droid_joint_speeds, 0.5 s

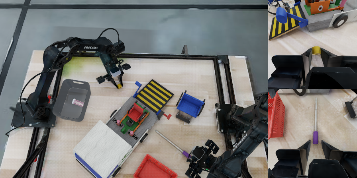R joints 61 103 50 -41 30 97, -177 -250 28, 30 40 -87, 79 -61 0, 32. L joints 44 131 88 -56 44 102, 168 95 30, -60 -38 -71, -55 84 1, 21. Camera -309 -5 1013, 42 2 -91, 3 -100 -1

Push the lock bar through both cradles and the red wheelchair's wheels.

[-0.05, 0.05, -0.05, 0.14, 0.01, -0.06, 1.00, 0.00, -0.01, 0.00, -0.01, 0.00, 0.00, 1.00]
